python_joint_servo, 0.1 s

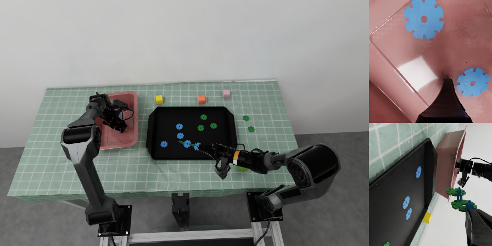R joints 19 89 -10 -46 -60 -88, 214 -67 146, 45 84 -30, 0 34 94, 1. L joints 5 122 -85 -3 54 37, 408 319 18, 0 -3 -100, -52 -85 2, 47. Camera -111 20 932, 49 -3 -87, -8 -100 -1
right.servo_j([0.340, 1.556, -0.168, -0.801, -1.046, -1.543])
right.gripper.move(0.001)
left.servo_j([0.083, 2.135, -1.479, -0.045, 0.940, 0.637])
left.gripper.move(0.047)

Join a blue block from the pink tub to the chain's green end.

right.gripper.move(0.000)
left.servo_j([0.083, 2.156, -1.467, -0.046, 0.907, 0.649])
left.gripper.move(0.025)
